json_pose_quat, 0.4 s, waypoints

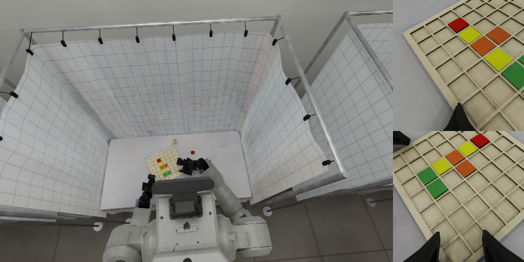R 416 53 43, 15 70 -70, 97 -25 -4, 44. L 358 239 19, 78 -13 -62, -24 -96 -11, 0. Camera 37 -30 1355, 44 -3 -90, -7 -100 0
{"right": {"position": [0.416, 0.053, 0.043], "rotation": [0.252, -0.734, -0.558, -0.295], "gripper": 0.044}, "left": {"position": [0.358, 0.239, 0.019], "rotation": [0.005, 0.889, -0.135, 0.437], "gripper": 0.000}}

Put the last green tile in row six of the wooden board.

{"right": {"position": [0.422, -0.005, 0.038], "rotation": [0.210, -0.834, -0.349, -0.373], "gripper": 0.045}, "left": {"rotation": [0.005, 0.889, -0.135, 0.438]}}
